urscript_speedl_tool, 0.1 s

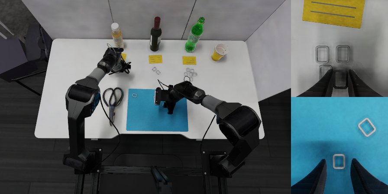R 115 869 243, -24 97 0, 8 2 100, 30. L -140 886 444, -1 98 22, 100 1 -3, 18. Camera 912, 1 95 30, 100 -1 0

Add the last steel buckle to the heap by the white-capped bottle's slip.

speedl(in_tool([0.000, -0.008, 0.007, 0.00, 0.00, 0.00]), a=5) # right
rq_move(175) # right
speedl(in_tool([0.000, 0.008, -0.006, 0.00, 0.00, 0.00]), a=5) # left
rq_move(238) # left
